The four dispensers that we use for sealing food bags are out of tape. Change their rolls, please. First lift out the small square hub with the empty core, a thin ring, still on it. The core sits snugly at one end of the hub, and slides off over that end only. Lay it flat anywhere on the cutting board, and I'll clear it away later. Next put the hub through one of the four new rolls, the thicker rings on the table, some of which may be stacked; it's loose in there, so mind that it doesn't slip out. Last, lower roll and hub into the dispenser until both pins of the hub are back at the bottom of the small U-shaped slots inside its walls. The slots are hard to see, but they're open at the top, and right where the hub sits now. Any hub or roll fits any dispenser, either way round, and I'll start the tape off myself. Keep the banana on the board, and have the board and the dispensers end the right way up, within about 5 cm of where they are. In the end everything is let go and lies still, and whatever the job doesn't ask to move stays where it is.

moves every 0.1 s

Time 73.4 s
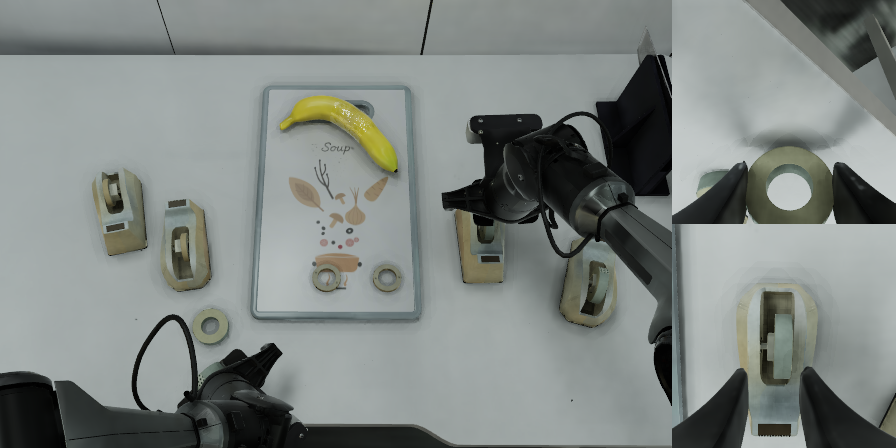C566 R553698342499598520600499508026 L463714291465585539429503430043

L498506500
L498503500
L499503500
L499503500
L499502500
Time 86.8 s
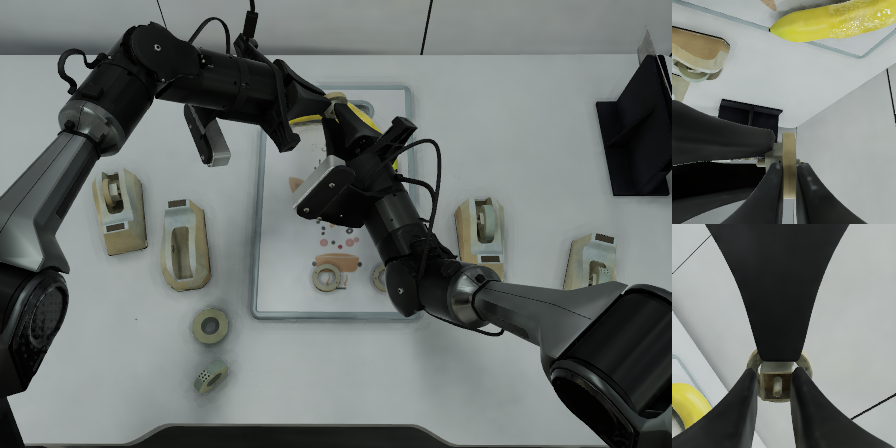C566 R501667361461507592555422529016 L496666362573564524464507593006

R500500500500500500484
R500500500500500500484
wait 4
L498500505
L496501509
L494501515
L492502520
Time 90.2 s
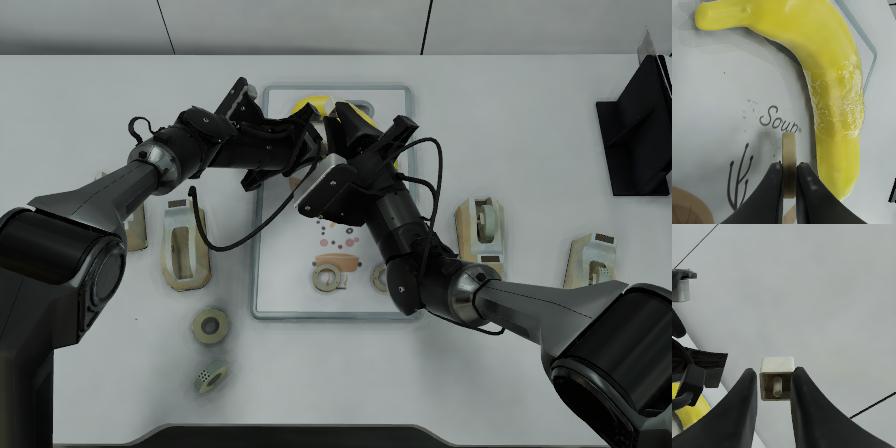C566 R502667362461507592555422529016 L495707370561571534562430536006

L499508498
L500505499
L501502499
hold
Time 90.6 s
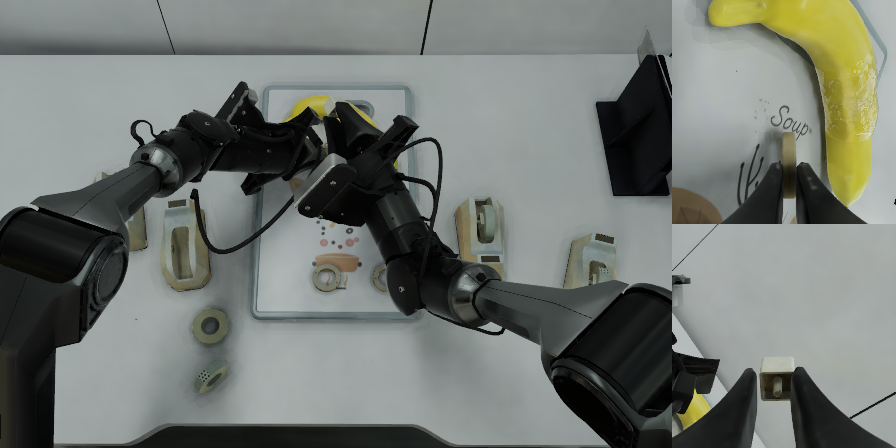C566 R502667362461507592555422529017 L495709370561572534562431536006

hold
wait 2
L500499500500500500522
L500499500500500500522
L500500500500499500515
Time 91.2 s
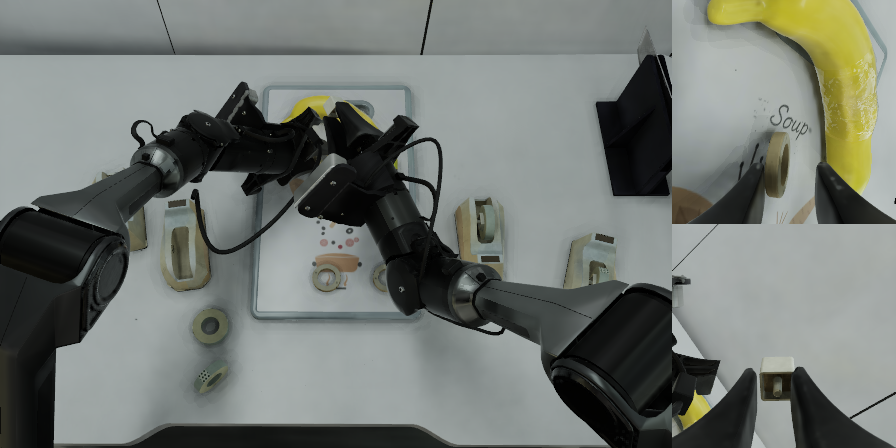C566 R502667362461507592555422529017 L495709370561572534562431536026

hold
hold
hold
hold
L496493498
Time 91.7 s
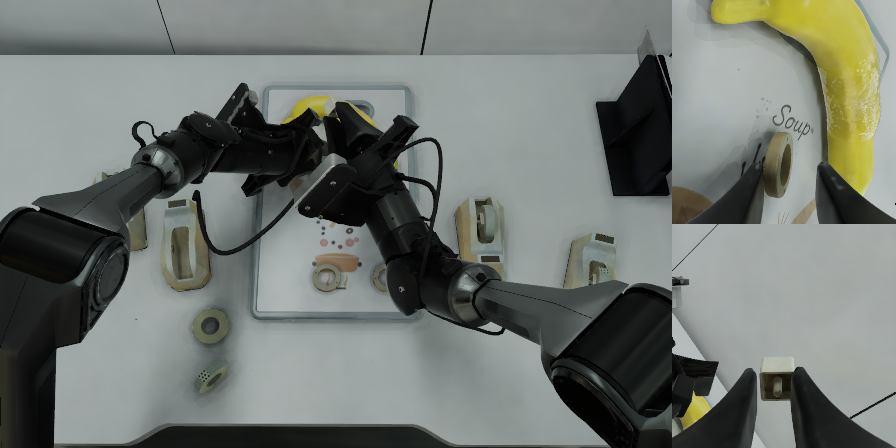C566 R502667362461507592555422529017 L495709370560572534562431537027

L492488496
L484480484501503503500
L477474473501507506500
L470478451502515513500
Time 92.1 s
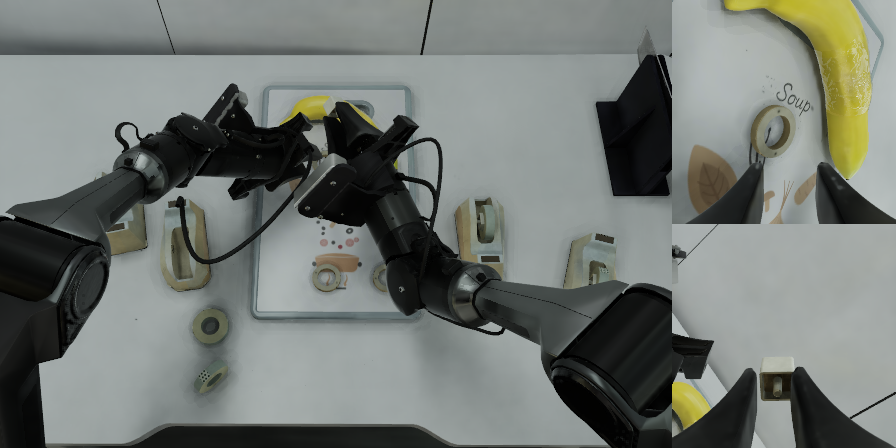C566 R502667362461507592555422529017 L492705365559574533565432534027

L468484434501522518500
L469494421502528523500
L470499416502533525500
L472503417502536526500
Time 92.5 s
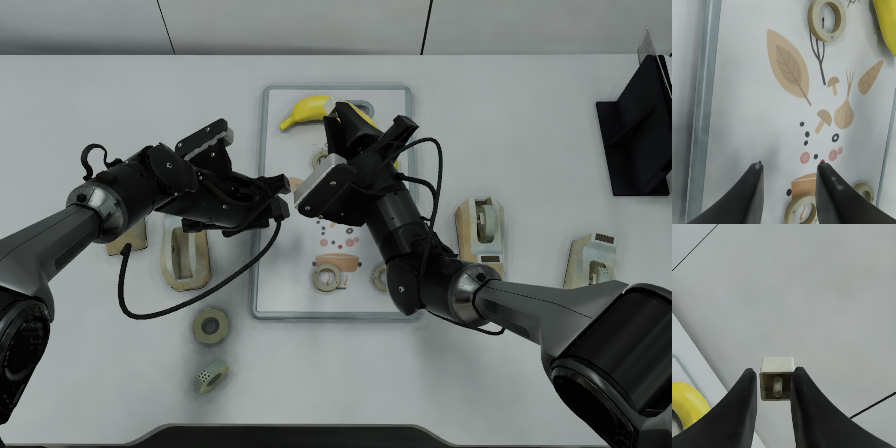C566 R502667362461507592555422529017 L480700339547586519587451509027

L472505418502538527500
L471505422502539527500
L470505426501540527500
L468505431501539526500
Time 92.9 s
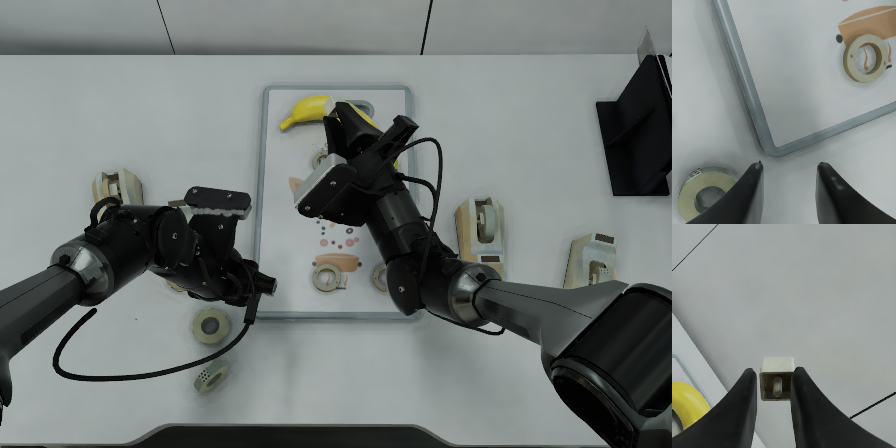C566 R502667362461507592555422529017 L472701314525597505592478467027

L466505434501538525500
L469504445501533522500
L472503455501528519500
L480501471501518513500
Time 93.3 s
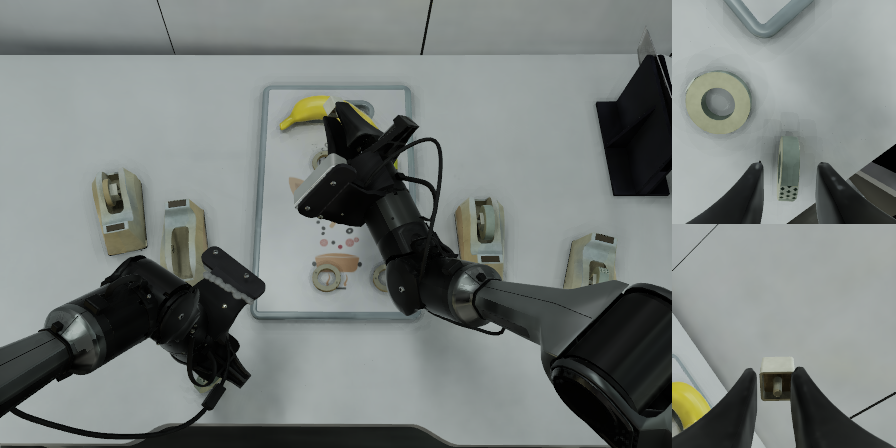C566 R502667362461507592555422529017 L464702296504600502576498435027

L485500482500511509500
L491500492500505505500
L494500496500502503500
L495500498
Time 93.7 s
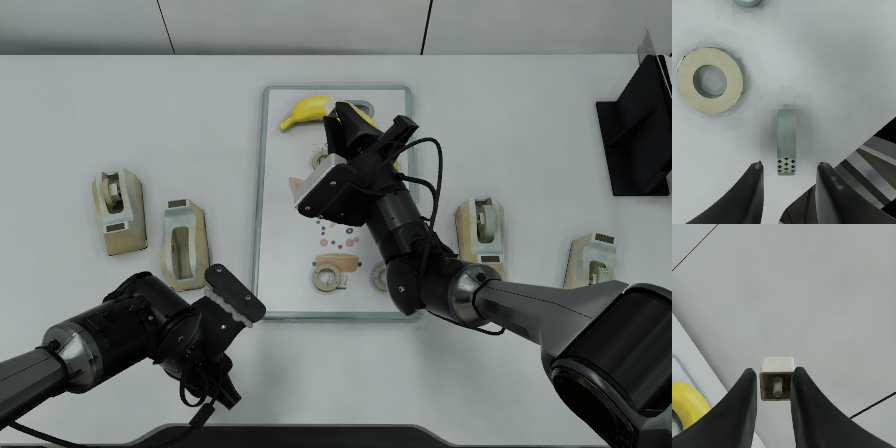C566 R502667362461507592555422529017 L463702293500600502571501430027

L495500499
L496500499
L496500499
L497500499
